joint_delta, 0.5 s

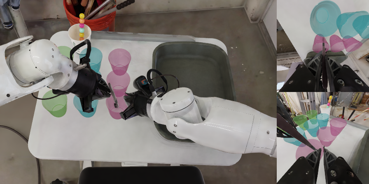R joints -33 -43 3 -114 83 26 -32, 436 22 70, 54 51 -67, 64 -77 -7, 3. L joints 11 -31 3 -109 136 -31 35, 413 67 136, 19 -57 -80, 98 13 14, 12. Camera -3 8 858, 50 -2 -87, 0 -100 3

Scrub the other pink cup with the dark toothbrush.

R500500500500500500500497 L540495490551440580538488
